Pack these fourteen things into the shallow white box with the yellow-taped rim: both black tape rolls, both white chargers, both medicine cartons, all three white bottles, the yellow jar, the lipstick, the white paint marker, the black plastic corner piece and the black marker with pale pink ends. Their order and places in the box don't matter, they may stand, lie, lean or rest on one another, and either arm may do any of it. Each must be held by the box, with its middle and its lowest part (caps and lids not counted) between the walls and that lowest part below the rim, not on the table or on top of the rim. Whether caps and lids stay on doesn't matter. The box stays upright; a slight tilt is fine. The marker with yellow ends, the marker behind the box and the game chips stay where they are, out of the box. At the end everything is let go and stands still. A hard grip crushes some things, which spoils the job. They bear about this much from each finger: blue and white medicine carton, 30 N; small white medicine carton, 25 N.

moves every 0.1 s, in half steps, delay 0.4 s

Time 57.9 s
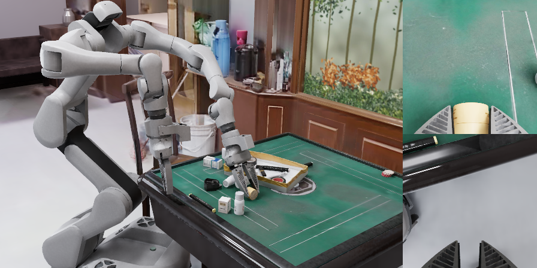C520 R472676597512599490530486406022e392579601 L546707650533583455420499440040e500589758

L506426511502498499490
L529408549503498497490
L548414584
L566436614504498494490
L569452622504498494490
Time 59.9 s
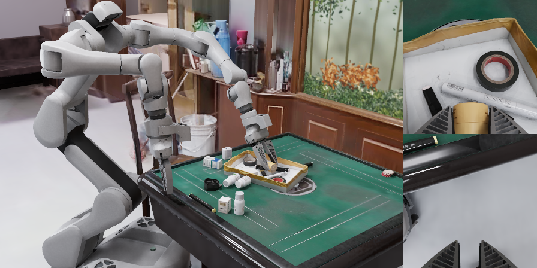C520 R472676597512599490530486406022e392579601 L572702699539583460422507438040e503578791

L474432488526536488510
L454442481545566479500
L437452468549580477500
L433458463550582479500
L426468461549582482500
L425470458546584485500
L417474456543586488500
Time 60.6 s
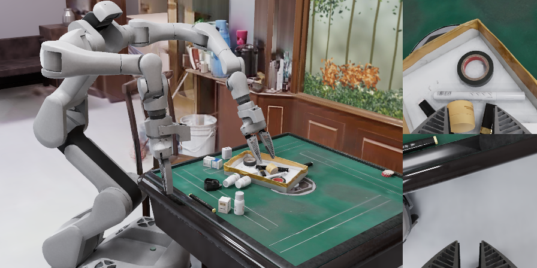C520 R472676597512599490530486406022e392579601 L563692697534588468407528478049e503566784

L413476449541588491500
L406482448540590494500
L401484447539590496500
L393488448537590501500
L387492448536590504500
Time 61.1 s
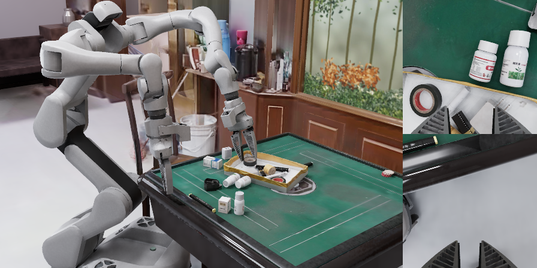C520 R472676597512599490530486406022e392579601 L543688691526595485425530560049e497551762

L400496456527566503500
L415498461516544503500
L455498476507522502500
L486498490502506499500
hold
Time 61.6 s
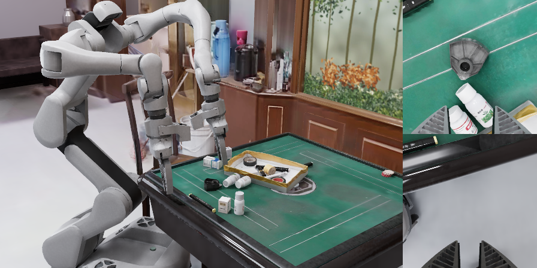C520 R472676597512599490530486406022e392579601 L518686679518598499488503599049e486544743

hold
hold
hold
L499528498500500500528
L499560496500502500528
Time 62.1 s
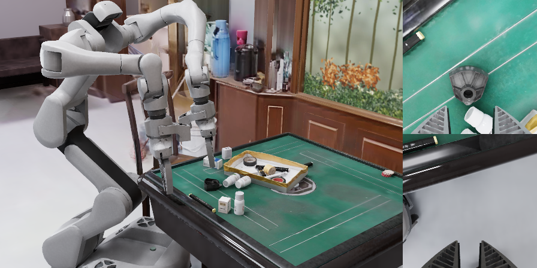C520 R472676597512599490530486406022e392579601 L512686676518598500498500600049e483545738

L497576499500502500515
L495576498
L499568498
L502560499
L503546501
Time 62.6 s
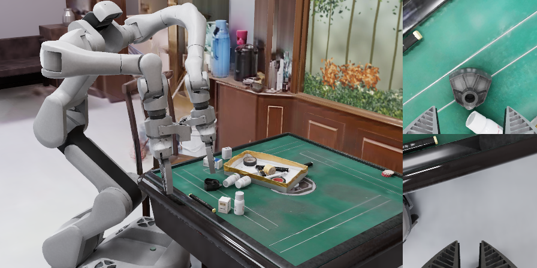C520 R472676597512599490530486406022e392579601 L512694675518598500499500600076e483550736

L503538501e511536502
L502522499e510524505
L497512503
hold
hold
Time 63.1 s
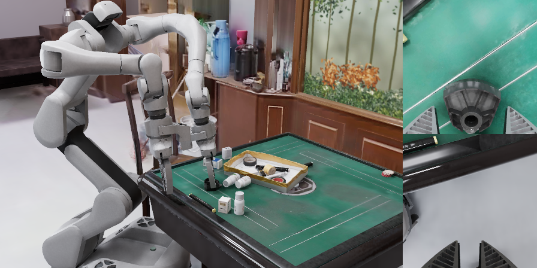C520 R472676597512599490530486406022e392579601 L514706674519598500500500600076e484559733

hold
L501500502500500500460
L501500502500500500460
L500500500500502500460
L500500500500502500460
L500500500501500502460
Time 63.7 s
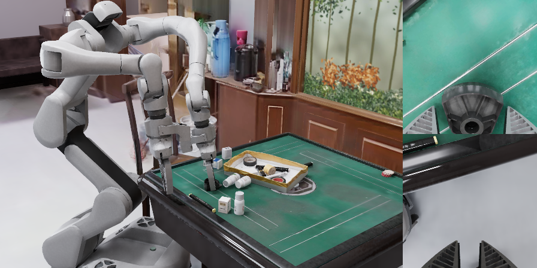C520 R472676597512599490530486406022e392579601 L513708675518598500499500600059e485562733

L498464501
L498430501
L517400506500506500490
L536386516501510497490
L573408535503518497490
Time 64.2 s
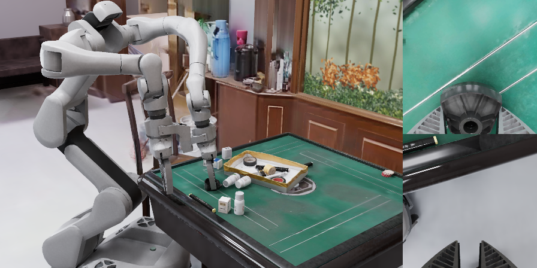C520 R472676597512599490530486406022e392579601 L513706675518598500499500600058e485559735

L602436550503524497490
L617462563503524497490
L619474560503522497490
L617490561503522497490
L612504561504524499490
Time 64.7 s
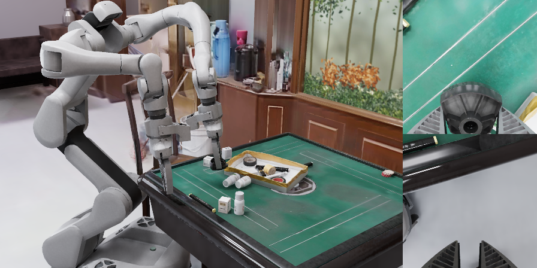C520 R472676597512599490530486406022e392579601 L525685682519598500512497599058e487547742

L590532554506522498490
L569556543506518498490
L530572523503510501490
L503576509
L493564503
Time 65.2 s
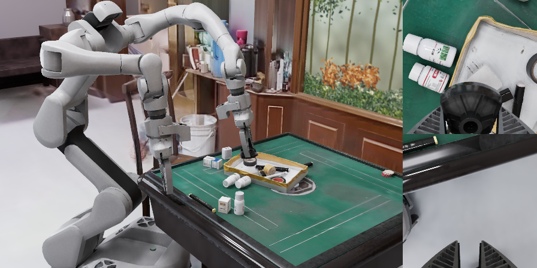C520 R472676597512599490530486406022e392579601 L555683696523597499532493594058e492551748

L498548501
L500524500
L501510502
hold
hold
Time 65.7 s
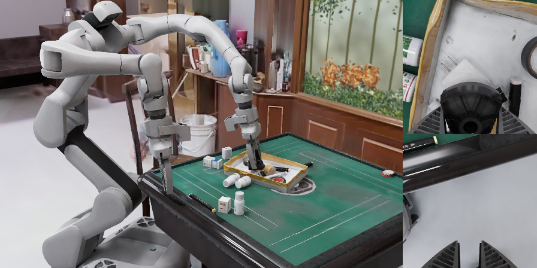C520 R472676597512599490530486406022e392579601 L559698698523597499537493593058e494562746

hold
L502476499500500500514
L499448496500500500513
L486418486495502491512
L476402475487506483500
L464432460481508473500
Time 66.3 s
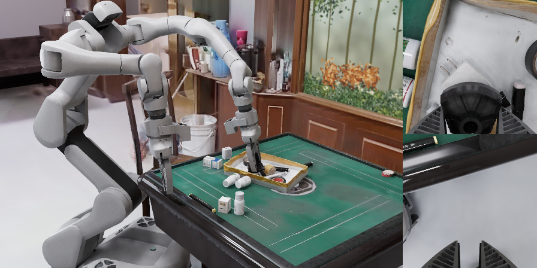C520 R472676597512599490530486406022e392579601 L559699699523597499537492593058e494560747

L467466463482506475500
L449490461480508475500
L460492468483506478500
L435504458482508475500
L424512445479508467500
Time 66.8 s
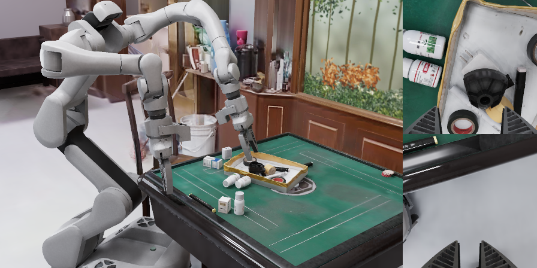C520 R472676597512599490530486406022e392579601 L551684692536592488540496591069e493545754

L415518448483508477500
L425518458490506485500
L460512479497502493500
L481508494
hold
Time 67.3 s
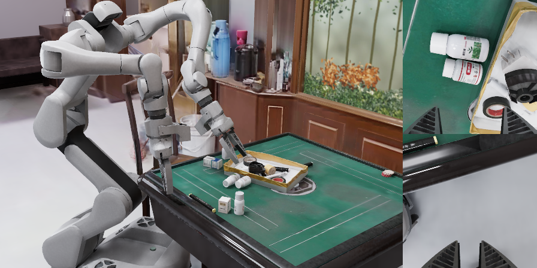C520 R472676597512599490530486406022e392579601 L537684680556578470546501589069e491545751

hold
hold
L518504508484474525472
L536506516468450550472
L548506525464434563488
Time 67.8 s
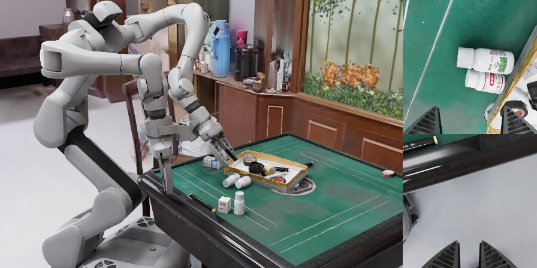C520 R472676597512599490530486406022e392579601 L532685677558575469547501588069e492550749

L542506527467430566500
L537510525474426567500
L534514522478424568500
L529528515486424565500
L526544512492422565500
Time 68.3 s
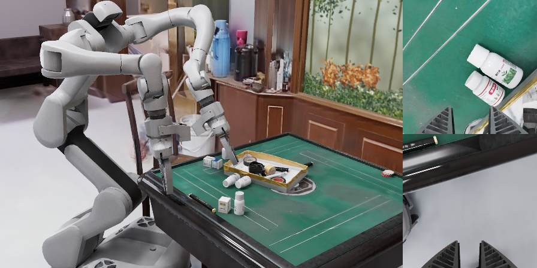C520 R472676597512599490530486406022e392579601 L537686680537588469500533594040e499554764

L513558500496454540500
L505568492500486513500
L494560483
L497552480
L499544485
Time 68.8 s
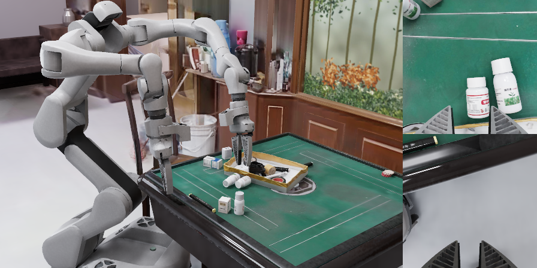C520 R472676597512599490530486406022e392579601 L543693682507596471431525567040e503565771

L500538487
L501530491
L500524494
L500514496
L499506498
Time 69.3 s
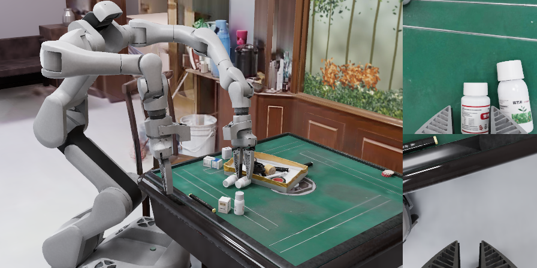C520 R472676597512599490530486406022e392579601 L543705679505596472430524567040e503574765

hold
hold
hold
hold
hold
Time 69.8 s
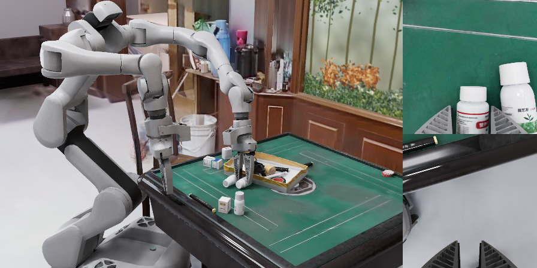C520 R472676597512599490530486406022e392579601 L543708678505596472430524567040e502577763

hold
L497502503498500501460
L494504507498500501460
L494502507500500500467
L496502506503500501467
L498502505503498501467
L498502505
L500502504
L500502504
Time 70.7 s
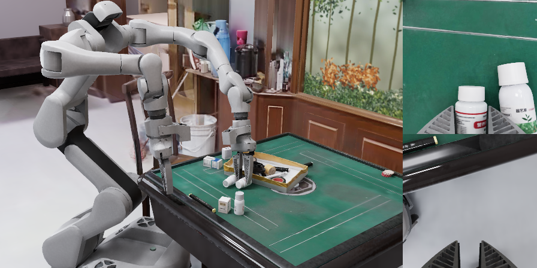C520 R472676597512599490530486406022e392579601 L542708678505595470430525567034e502577764

L500502504
L500502504
L500502504
L500502504
L500502504
L500502504
L500502504
L499466503
L499432503
L505390496
L509366495
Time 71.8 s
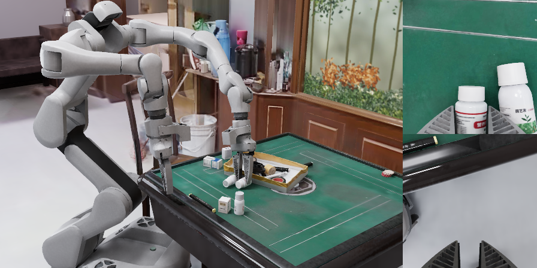C520 R472676597512599490530486406022e392579601 L542708678505595471430525567034e502574765

L536384527499498496490
L562412562502494493490
L577454587502492493490
L584480595502492493490
L582508600502492495490
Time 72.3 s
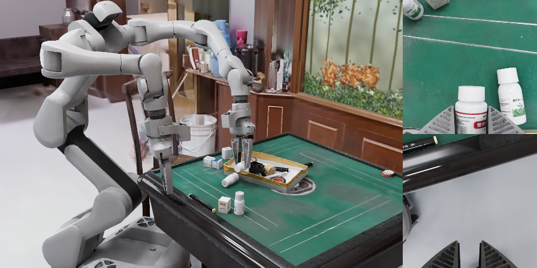C520 R472676597512599490530486406022e392579601 L543686682505596472429523567034e502564771

L582520595502492493490
L569538583502494495490
L557552568502494495490
L535562542
L518566521
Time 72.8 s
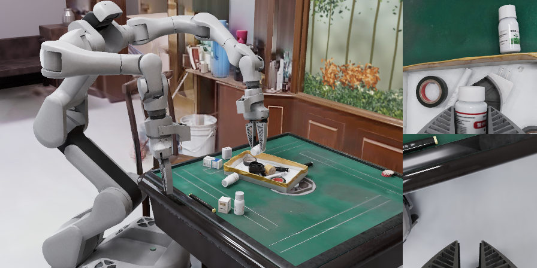C520 R472676597512599490530486406022e392579601 L562683706511596476425524562034e503561781

L507556506
L500544500
L500522496
L500506496
L502498495
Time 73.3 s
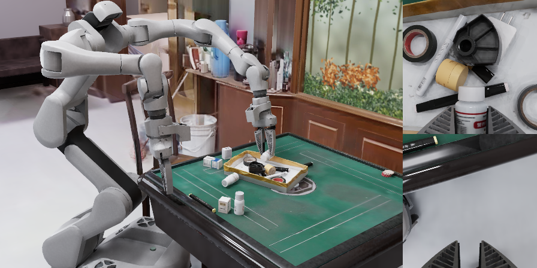C520 R472676597512599490530486406022e392579601 L570698717514596478424525560034e504567783

L502498495
L502498495
L502498495
L500498496
hold
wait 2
